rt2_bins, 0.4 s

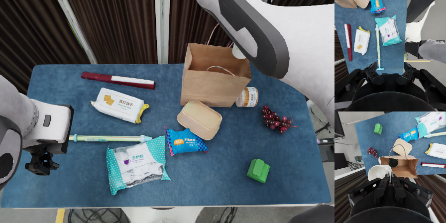R 626 -208 384, 1 -17 -99, 10 98 -17, 4. L 328 252 316, 0 2 -100, -100 1 0, 85. Camera 190 -12 869, 39 -1 -92, 0 -100 1

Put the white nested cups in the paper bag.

0 130 130 126 128 128 128 255 128 128 128 128 128 128 0
